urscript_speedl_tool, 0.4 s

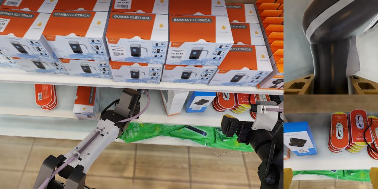R 326 544 205, 6 57 82, 100 -1 -7, 94. L -53 732 347, 9 76 65, 99 2 -15, 34. Camera 756, 0 88 47, 100 0 0

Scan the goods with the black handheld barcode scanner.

speedl(in_tool([0.000, 0.000, 0.000, 0.00, 0.00, 0.00]), a=5) # right
rq_move(0) # right
speedl(in_tool([-0.143, -0.063, -0.152, 0.40, -0.16, -0.31]), a=5) # left
rq_move(255) # left
